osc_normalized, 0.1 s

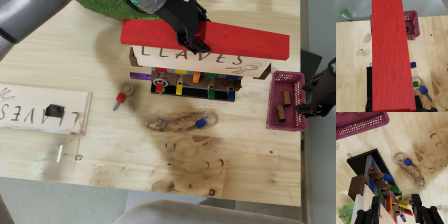R 354 -172 287, 6 22 -97, -96 28 0, 40. L 442 34 306, 4 -64 -76, -100 -6 0, 47. Camera 130 53 841, 27 5 -96, 17 -99 0

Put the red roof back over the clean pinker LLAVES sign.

[0.000, 0.000, 0.000, 0.000, 0.000, 0.000, -0.11, 0.000, 0.000, 0.000, 0.000, 0.000, 0.000, 0.04]
